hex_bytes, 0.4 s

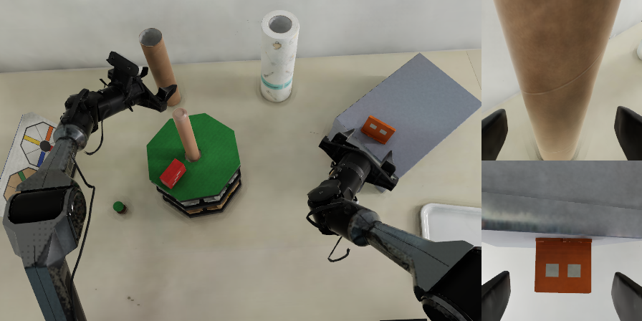R 258 711 332, 54 42 73, -81 0 59, 81. L -215 748 528, 50 50 70, 81 0 -58, 85. Camera 865, -1 92 39, 100 2 0

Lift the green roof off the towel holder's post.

8008008008008008002E4868A043D08097047B58A2
